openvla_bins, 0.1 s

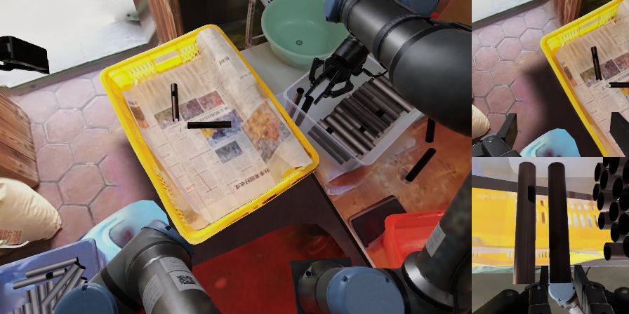R 215 -167 753, -64 74 20, 70 67 -25, 27. L -333 -135 406, -8 -11 99, 100 -3 8, 88. Camera 760, 3 -38 -92

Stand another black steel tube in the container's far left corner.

132 121 111 130 129 128 79 128 128 128 128 128 128 255
